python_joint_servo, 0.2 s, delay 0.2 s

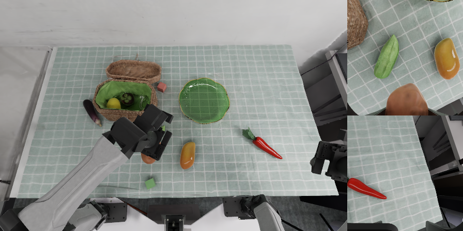R joints -53 63 70 -63 -8 -38, 145 -495 208, 45 -35 -82, -27 -93 25, 74. L joints -41 97 89 -70 2 -12, 224 83 151, 13 -17 -98, -49 -87 8, 60. Camera 149 0 755, 33 -1 -94, -4 -100 0
right.servo_j([-0.923, 1.101, 1.214, -1.101, -0.143, -0.669])
right.gripper.move(0.074)
left.servo_j([-0.716, 1.691, 1.555, -1.225, 0.043, -0.210])
left.gripper.move(0.060)

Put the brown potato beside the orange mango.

left.servo_j([-0.855, 1.832, 1.669, -1.186, -0.032, -0.442])
left.gripper.move(0.019)
